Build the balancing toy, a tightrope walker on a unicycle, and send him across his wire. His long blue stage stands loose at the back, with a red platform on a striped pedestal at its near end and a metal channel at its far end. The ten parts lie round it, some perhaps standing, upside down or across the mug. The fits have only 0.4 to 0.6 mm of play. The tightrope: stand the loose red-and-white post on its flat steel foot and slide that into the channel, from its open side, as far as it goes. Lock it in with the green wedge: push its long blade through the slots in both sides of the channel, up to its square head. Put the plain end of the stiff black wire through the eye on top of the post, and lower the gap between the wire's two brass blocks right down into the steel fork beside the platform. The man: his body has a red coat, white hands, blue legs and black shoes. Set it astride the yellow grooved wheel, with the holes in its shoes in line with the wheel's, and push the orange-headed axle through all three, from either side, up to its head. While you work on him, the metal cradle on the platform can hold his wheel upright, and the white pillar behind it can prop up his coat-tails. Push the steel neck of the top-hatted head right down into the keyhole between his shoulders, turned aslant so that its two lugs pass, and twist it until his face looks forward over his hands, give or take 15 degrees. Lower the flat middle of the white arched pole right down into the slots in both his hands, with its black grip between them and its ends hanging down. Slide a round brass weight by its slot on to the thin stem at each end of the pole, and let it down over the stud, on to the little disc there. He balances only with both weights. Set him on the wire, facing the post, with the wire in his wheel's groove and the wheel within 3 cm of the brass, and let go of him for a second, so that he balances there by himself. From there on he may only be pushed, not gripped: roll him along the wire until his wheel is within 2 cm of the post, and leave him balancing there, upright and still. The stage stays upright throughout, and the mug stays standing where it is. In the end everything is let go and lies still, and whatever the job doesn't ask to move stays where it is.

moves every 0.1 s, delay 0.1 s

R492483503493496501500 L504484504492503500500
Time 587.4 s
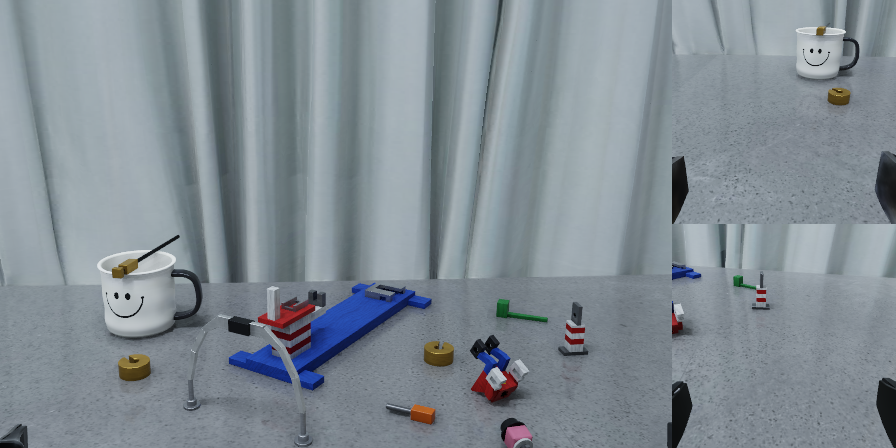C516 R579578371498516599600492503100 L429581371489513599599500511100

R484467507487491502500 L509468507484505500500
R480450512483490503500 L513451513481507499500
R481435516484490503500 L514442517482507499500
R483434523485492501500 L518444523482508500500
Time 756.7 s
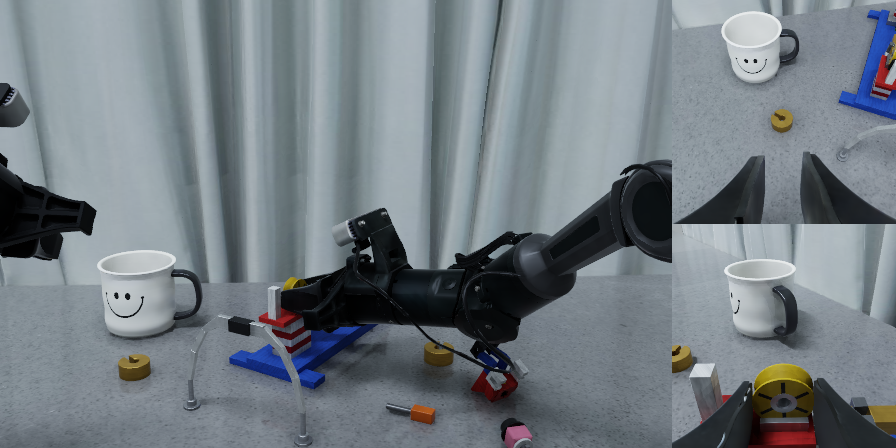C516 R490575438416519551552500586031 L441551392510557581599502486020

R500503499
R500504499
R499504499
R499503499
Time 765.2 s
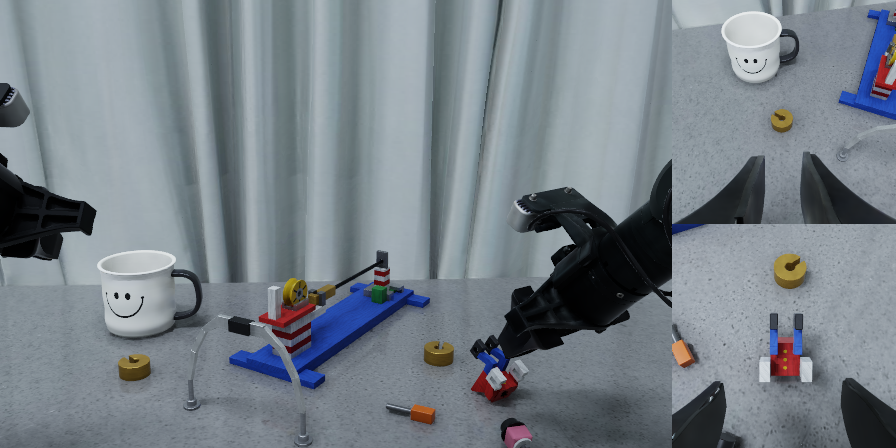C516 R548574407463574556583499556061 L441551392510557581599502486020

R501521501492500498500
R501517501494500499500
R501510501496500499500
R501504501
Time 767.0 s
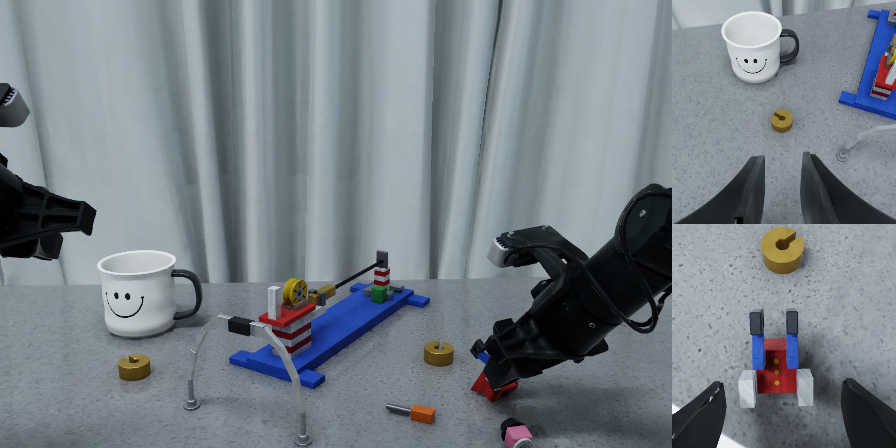C516 R546585413465578552584502554061 L441551392510557581599502486020

R496506503501499499500
R495507502
R495507502500499500500
R497503502
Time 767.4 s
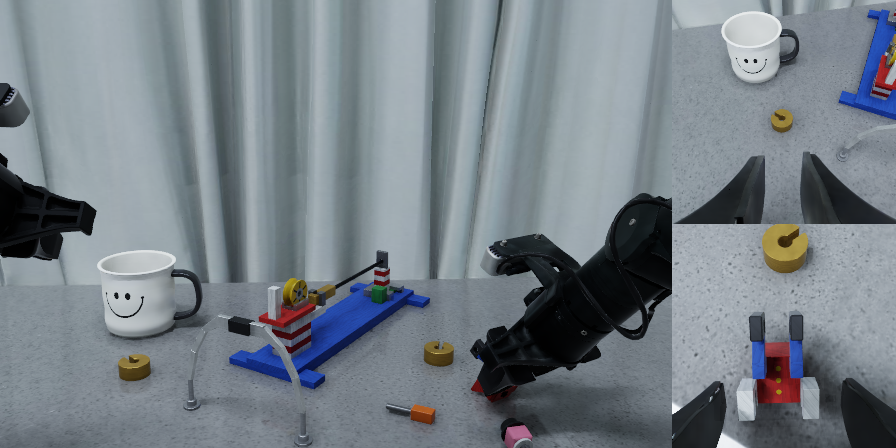C516 R545588414465578551584502555061 L441551392510557581599502486020

R498500501
R498498500
R498497500
R498497500
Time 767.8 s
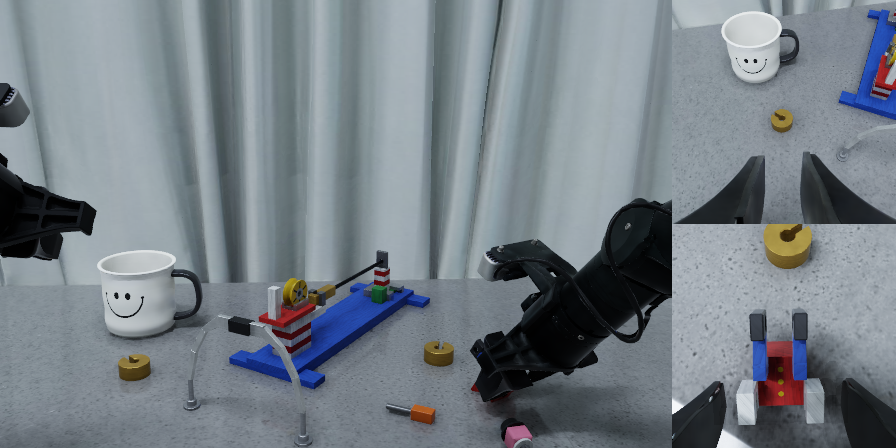C516 R544589414465579550584502555061 L441551392510557581599502486020

R499497500
R499498499
hold
hold
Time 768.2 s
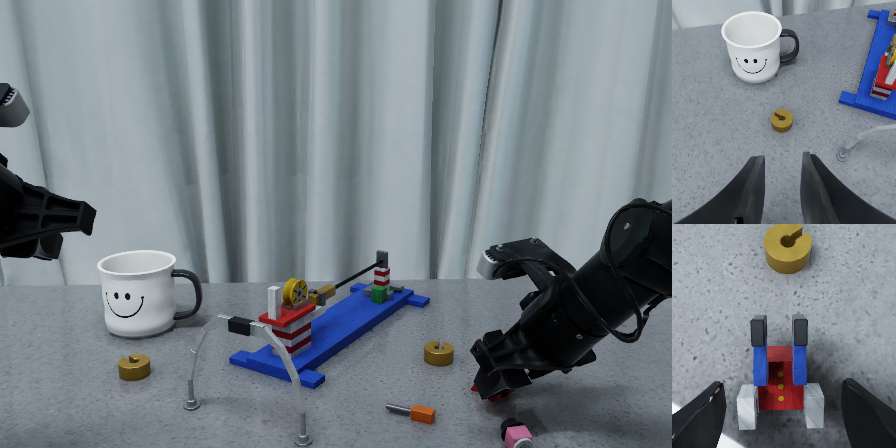C516 R544589414465578551583502555061 L441551392510557581599502486020

R500499499500500500467
R500499500500500500467
R500499500500500500481
R500499500500500500490
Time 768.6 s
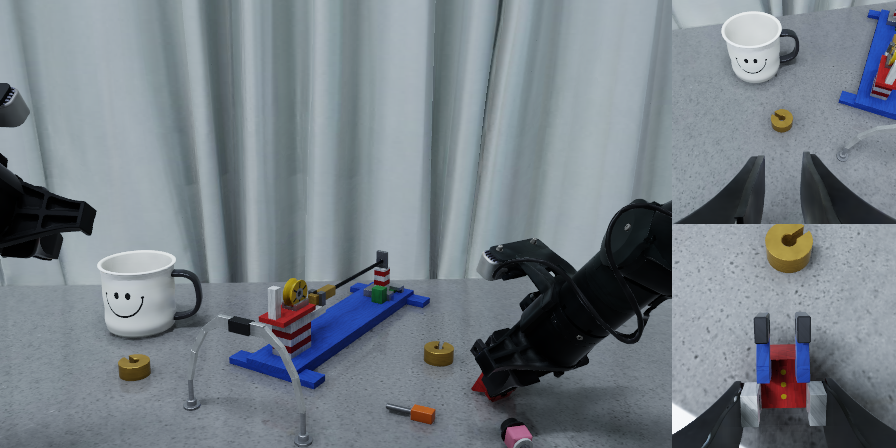C516 R544588414465578551583502555040 L441551392510557581599502486020

R500499500500500500490
R500499500500500500490
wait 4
R501489497498500500490 L489494509504496505500
R501478494496501500490 L478488517509492509500
R500479494496501500490 L478487517509492509500
R496478498497504505490 L476480520512493511505
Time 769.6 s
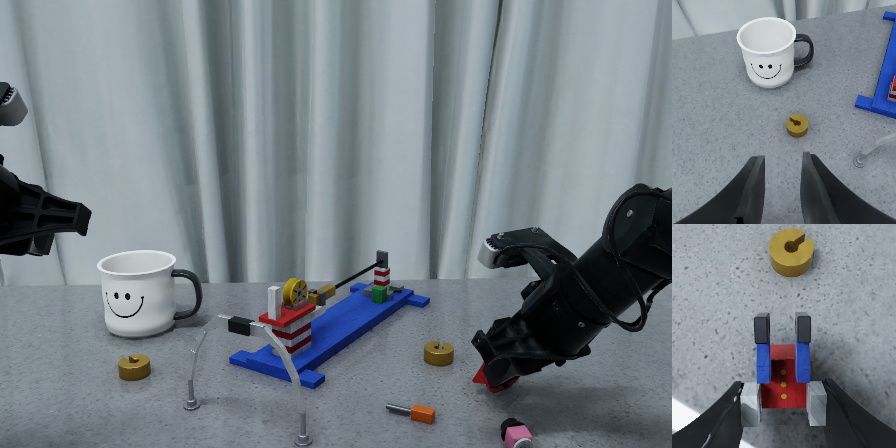C516 R544584413465579550584503555040 L437550395504555583599509490020

R491476501497507510490 L475476523514493513505
R486477503495510515490 L476468526518494515505
R482479504493512519490 L478463526520495516500
R480482503491513520490 L488460525521499517500
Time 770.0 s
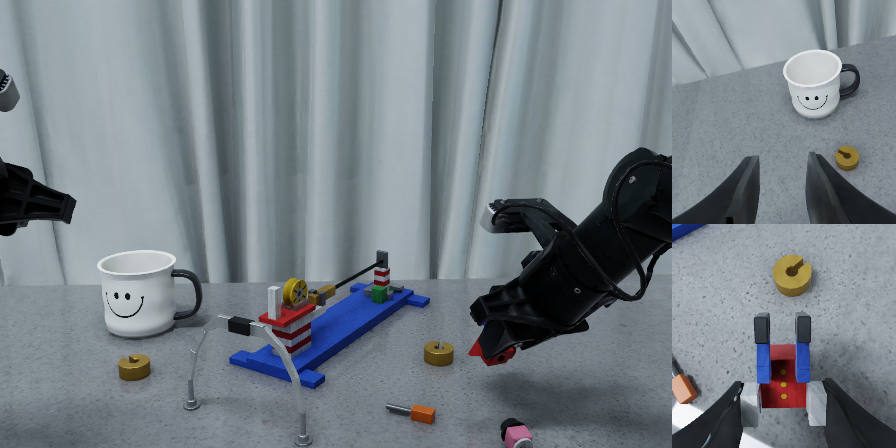C516 R542578413462578550587513547040 L429545403491544590597523498026

R480484503490513521490 L496458523521502517500
R479486502489513520490 L506458521521506517505
R479487502489512520490 L512459519521509517505
R479487502488512520490 L517459516521510518505
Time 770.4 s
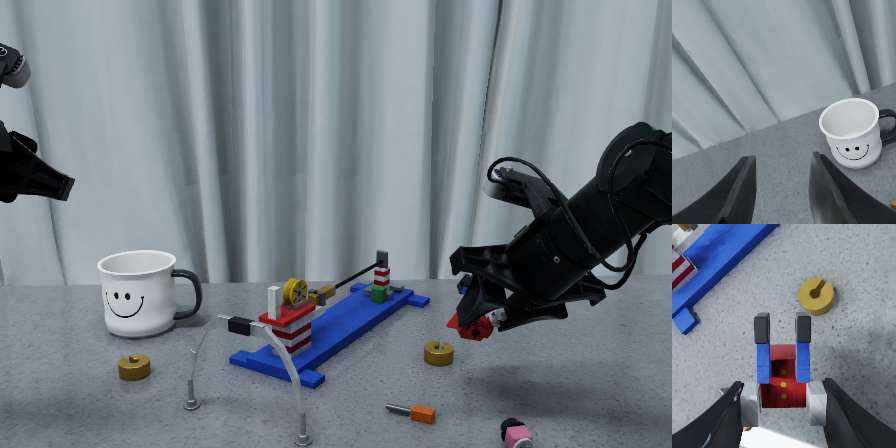C516 R537572414454574549588535531040 L427535411487524596592540502030

R479487502488511521490 L519459514521510518500
R478486501487511521490 L522459511521510517500
R478485501487510521490 L523458509521510517500
R478483500487510521490 L524459505522510517505
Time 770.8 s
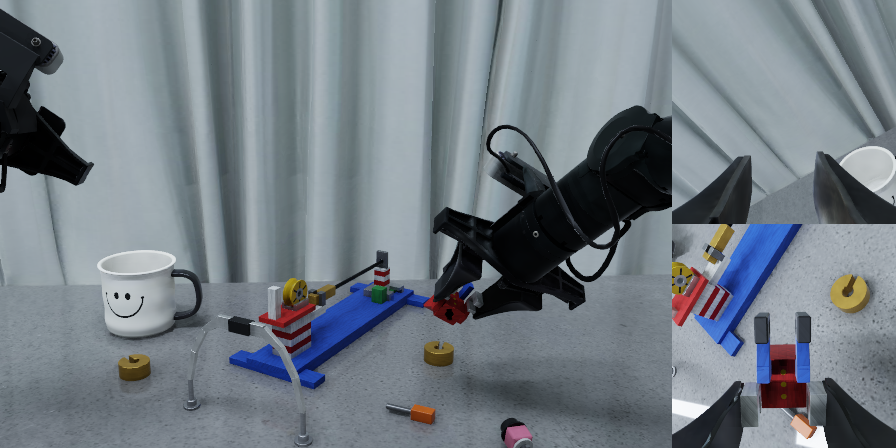C516 R531567414445569547582556513040 L432526418496506600583556500033

R478483500486509520490 L525459502522510517505
R477482499486509520490 L529461499522511517500
R477482498485508521490 L532464497521512516500
R477481497485508521490 L537469493519515515500
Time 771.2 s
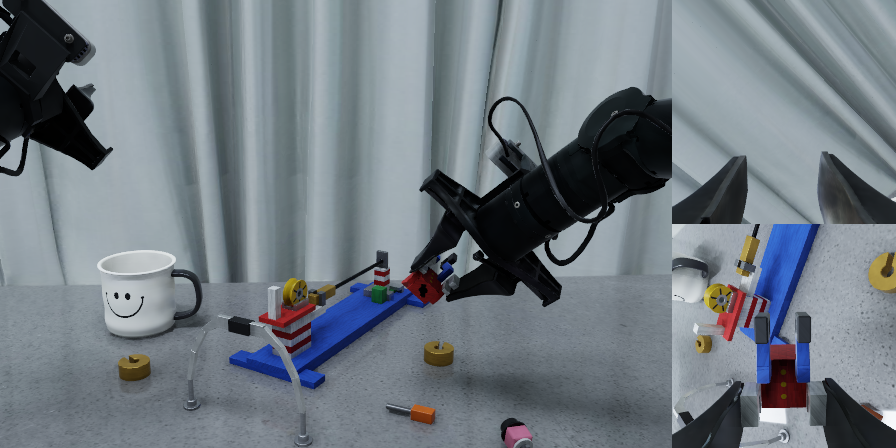C516 R525562414438564545570571495039 L439517422508487599571570504038

R476480497484507521490 L540474490518517514500
R476478496484506521490 L544481487515519512500
R476477495484506521490 L545487485512520511500
R476475495484505521490 L545494483509521510500
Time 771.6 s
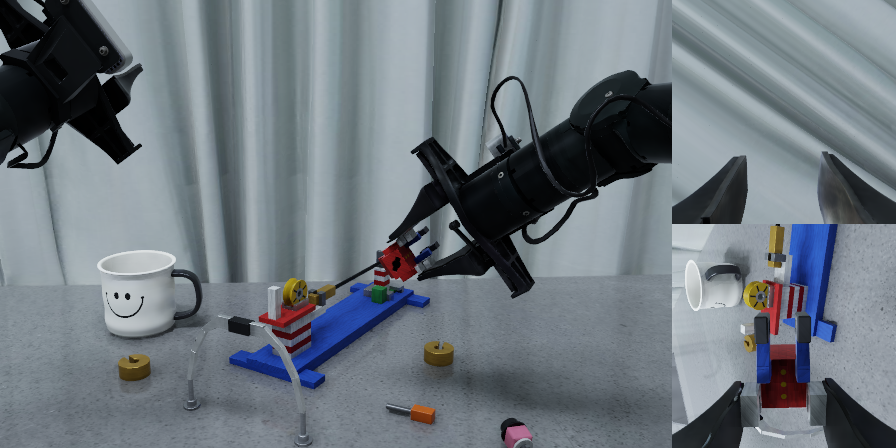C516 R519556413430558542553581476039 L452511423529475592558582504038

R475472495484504522490 L545499481506521510500
R481480496488502516490 L530498485504515505500
R480475496490501515490 L526502485502514505500
R477468496491500516490 L527506485500515505500
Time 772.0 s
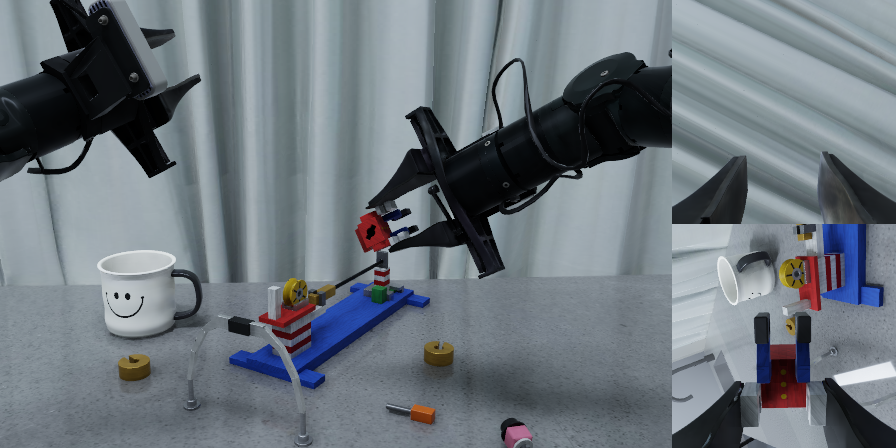C516 R513549412424551540536585461039 L466513419553476582546589497038

R480472497493499514490 L520505488499512503500
R480468498499497511490 L518507490498511502500
R479464500504495508490 L517508490497510501500
R478459501508494508490 L518509490496510502500
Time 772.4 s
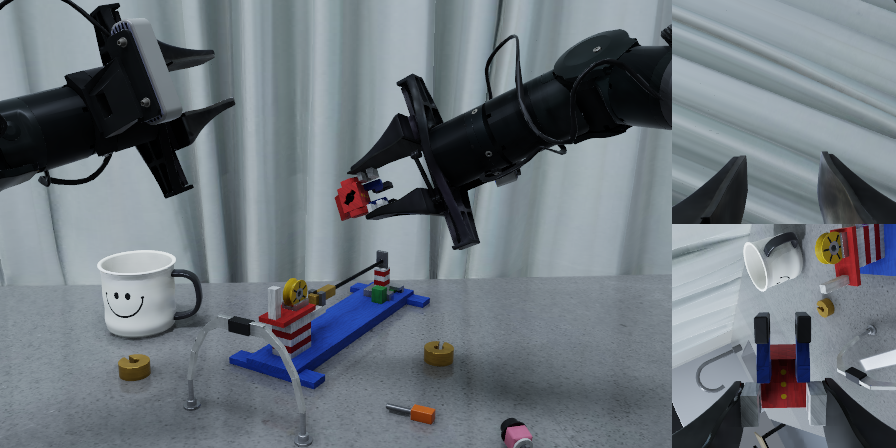C516 R508541413419544539526587457039 L476518415568482572536593489038

R484470500506495506490 L520515491494512503500
R490484498503496504490 L520519492493512503500
R494492498501497503490 L516517494493510501500
R495495497500497502490 L511513501493505499500
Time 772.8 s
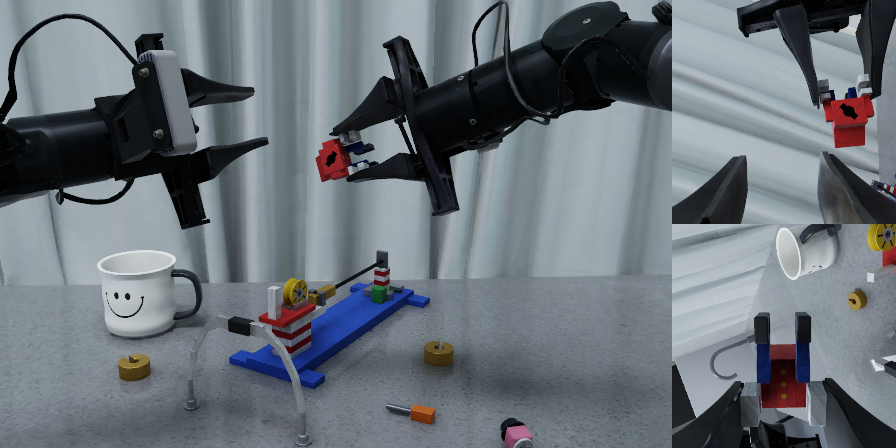C516 R504533414417538540524590463039 L484527412580493559524595478038

R495494497500497503490 L506508507493501497500
R495494497500498503490 L503505511494499495500
R496495498 L500501511494498495500
R498496498 L499498510495497495500
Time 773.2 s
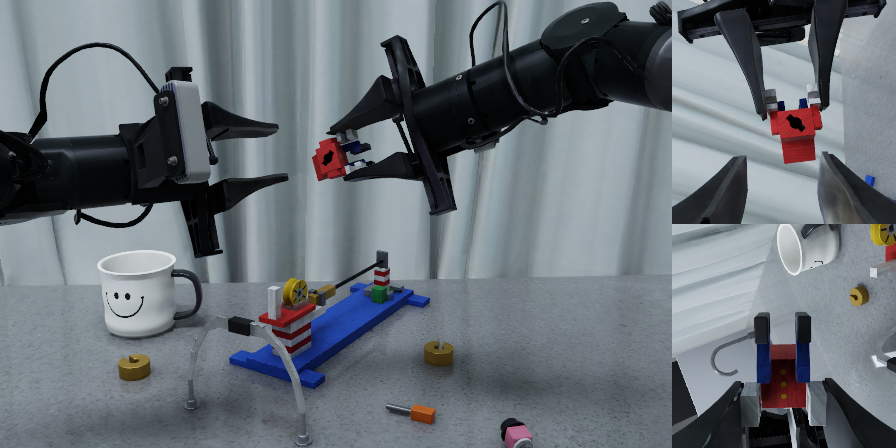C516 R503533414416538538523590463039 L488535412585500553519594470038

R499498499 L499495508496496494500
L499494507497496494500
L498493507497496494500
L497493508497496494500
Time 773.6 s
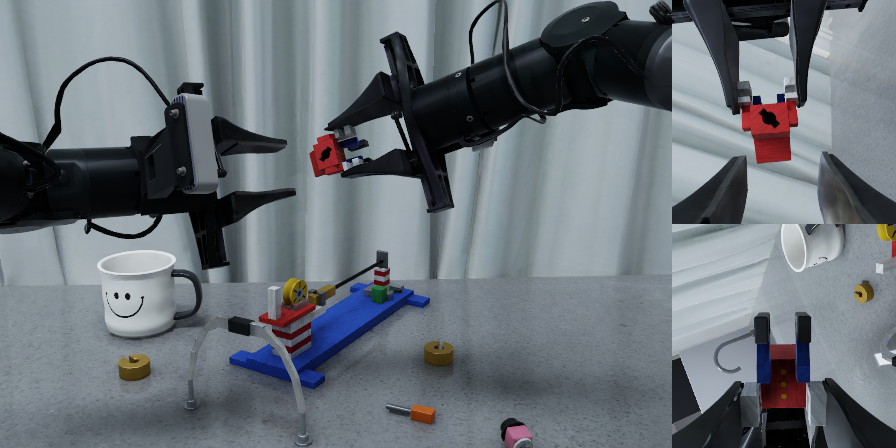C516 R503532413415536538522590464039 L490539413586502552518592466038

L497492508498496494500
L496489506499496494500
L496486504499495494500
L495483503500495494500
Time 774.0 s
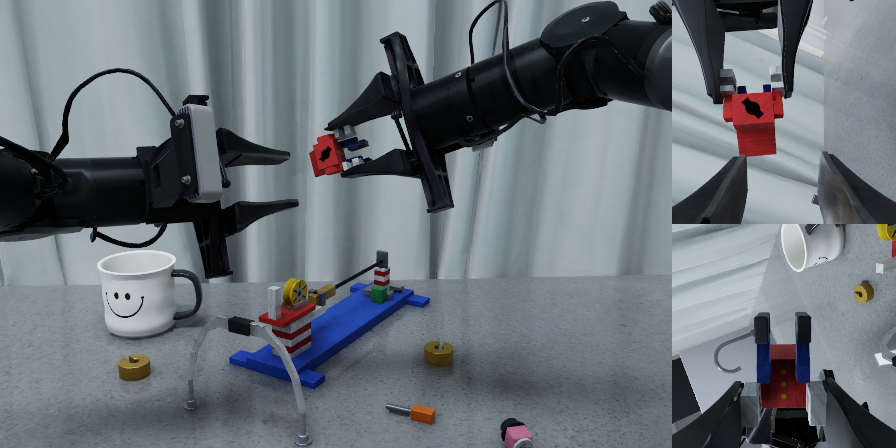C516 R503532413415536538522590464039 L491542415586504551518592464038

L495483503500495494500
L494483503500495494500
L494483503500495494500
L495485503500495495500
L496489502500496496500
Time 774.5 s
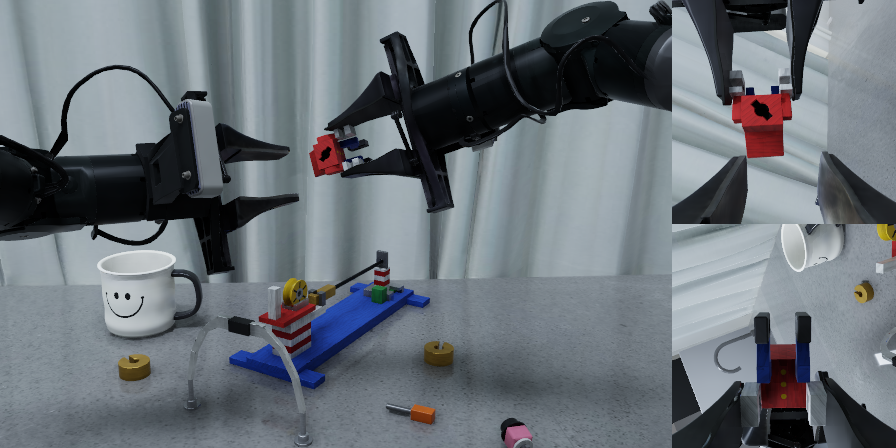C516 R503532413415536538522590464039 L490540415585502552520591464038

L497494502500498498500
L499498501
hold
hold
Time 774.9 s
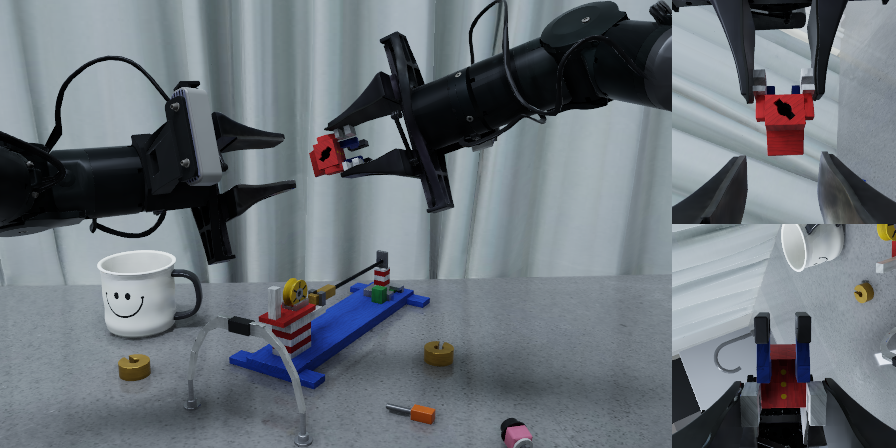C516 R503532413415536538522590464039 L490537416584499555524590465038

L507500507500498500500
L512500513500497499500
L515501516499497498500
L510503513
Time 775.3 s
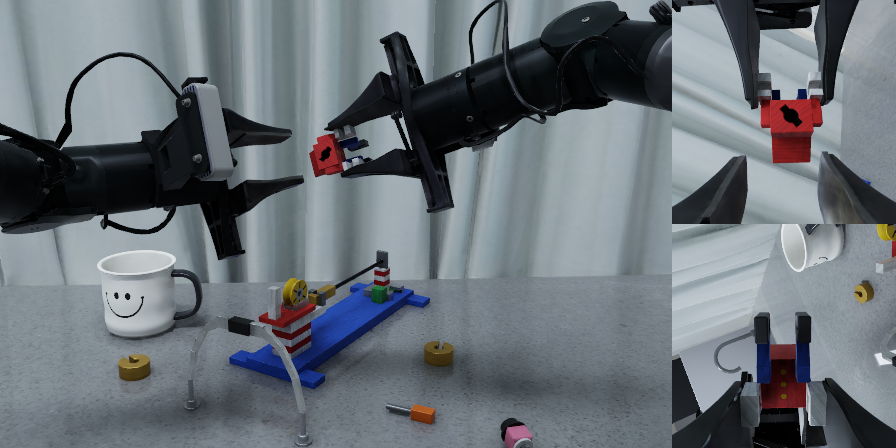C516 R503532413415536538522590464039 L492536418583498556526590465038

L510504509
L511503506
L512502505501502501500
L509502504
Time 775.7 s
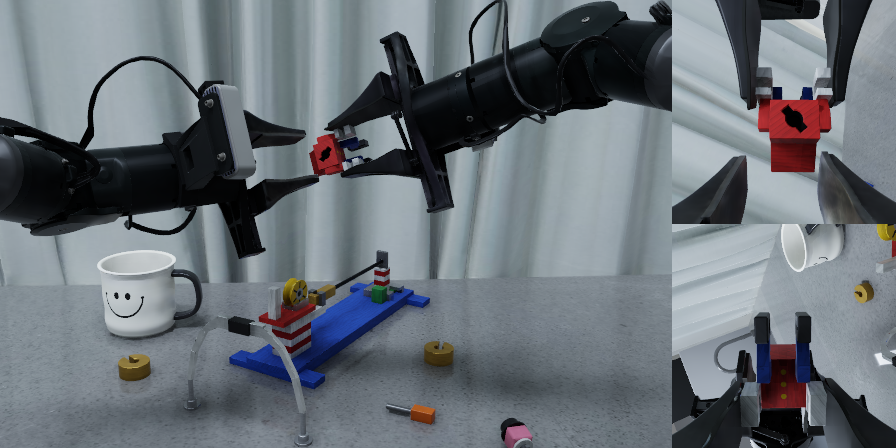C516 R503532413415536538522590464039 L495537421582498558528589464038

L508501503
L509501502
L510501502
L510501502501502501500
